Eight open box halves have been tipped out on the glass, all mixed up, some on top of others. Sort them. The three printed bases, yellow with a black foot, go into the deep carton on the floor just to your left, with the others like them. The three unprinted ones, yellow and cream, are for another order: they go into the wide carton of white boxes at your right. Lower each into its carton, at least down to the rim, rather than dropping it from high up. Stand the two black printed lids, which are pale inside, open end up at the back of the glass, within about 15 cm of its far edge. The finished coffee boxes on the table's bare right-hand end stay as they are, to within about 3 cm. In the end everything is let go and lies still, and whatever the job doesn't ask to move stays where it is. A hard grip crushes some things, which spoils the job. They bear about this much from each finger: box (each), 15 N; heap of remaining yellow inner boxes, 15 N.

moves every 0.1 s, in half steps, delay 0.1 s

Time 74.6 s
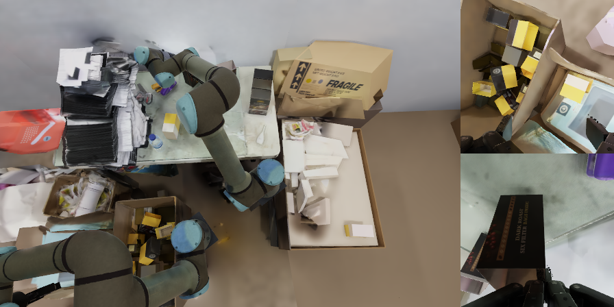C570 R446763480548573549424507564003 L332758211517598514413521456086

R494500508511504502498
hold
hold
hold
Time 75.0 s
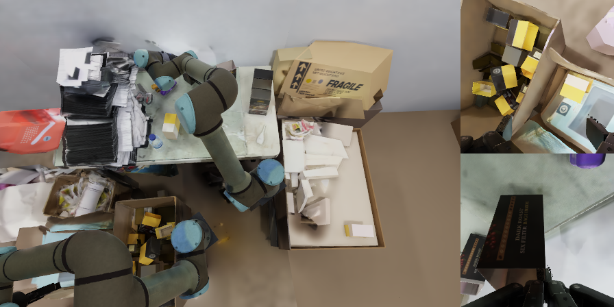C570 R445763482548570553425500567003 L332758211517598514413521456086

hold
R498516499
R500544500
R500558500
R500538500
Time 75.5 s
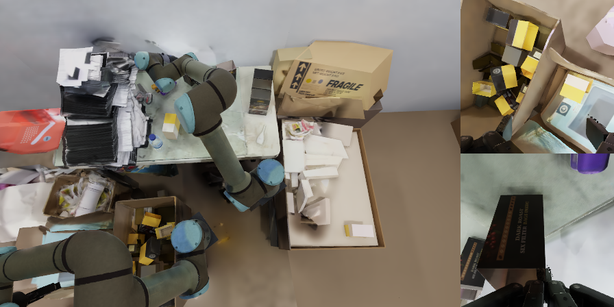C570 R444768482548569554425500567003 L332758211517598514413521456086

R500512500
hold
hold
hold
R500500500500500500523
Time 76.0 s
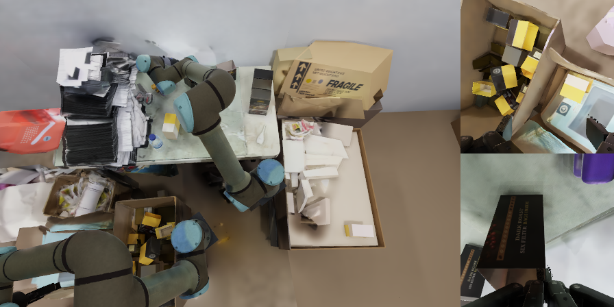C570 R444771481548569554425500566003 L332758211517598514413521456086

R500500500500500500523
R500500500500500500523
R500500500500500500510
hold
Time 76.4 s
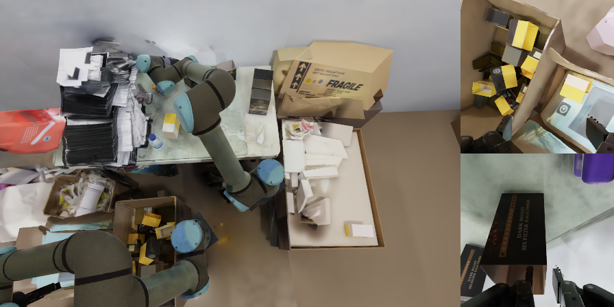C570 R444771481548569554425500566026 L332758211517598514413521456086

hold
R497492501497500501500
R492470497488496500500
R488438492476492501500
R488408485468488501500
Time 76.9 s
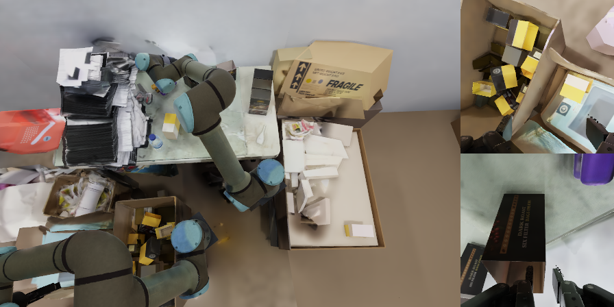C570 R443767481547573550424505565026 L332758211517598514413521456086

R492398476466488501500
R495406471471490500500
R499430476480494501500
R500464488492496502500
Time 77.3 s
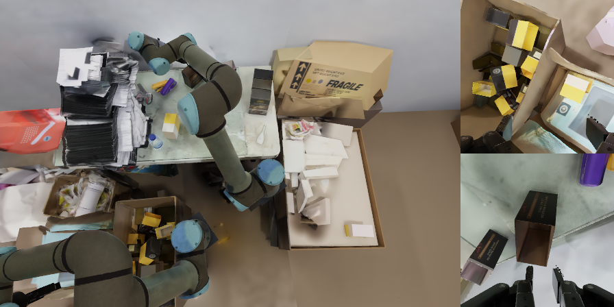C570 R442752477545581539420516558026 L332758211517598514413521456086

R501488498
R500496500
hold
hold
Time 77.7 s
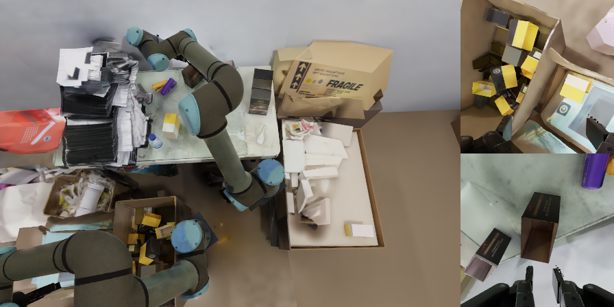C570 R442749476544582537419517557026 L332758211517598514413521456086

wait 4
R499506497496500499500
R495522485484496502500
R492544468469490503500
R487570446453484505500
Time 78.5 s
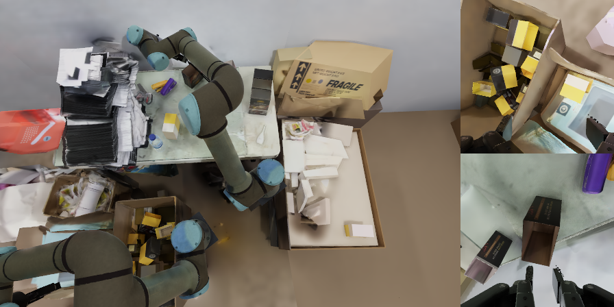C570 R442751474542584533418520554026 L332758211517598514413521456086

R485580425441480509500
R479582405432478515500
R474574390426480521500
R468562381423480526500
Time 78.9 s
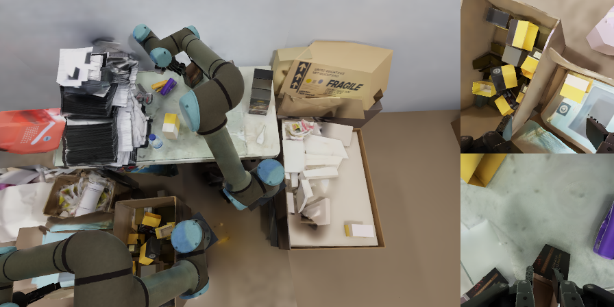C570 R439764459533594504411530534026 L332758211517598514413521456086

R464544376423484530500
R459524377426488535500
R455506387433492537500
R452492402440496537500
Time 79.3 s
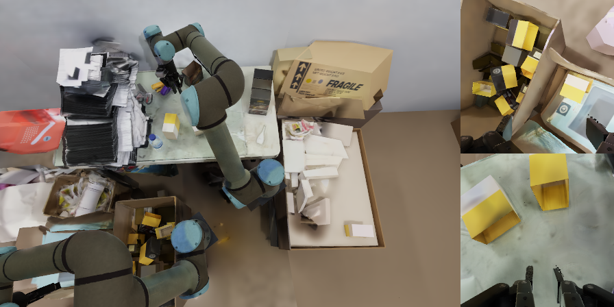C570 R432771437516591461403522512026 L332758211517598514413521456086

R455482420449500534500
R461478439459504530500
R468480457470504523500
R479488477481504514500
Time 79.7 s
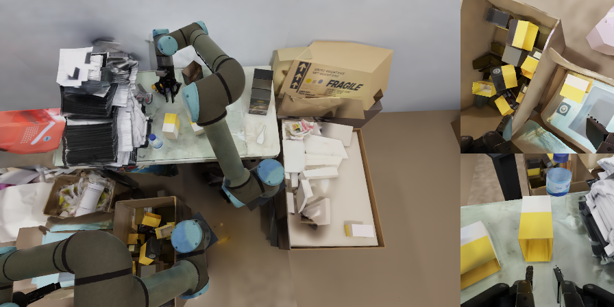C570 R424767423498576435400504508026 L332758211517598514413521456086

R489496491491502506500
hold
hold
hold
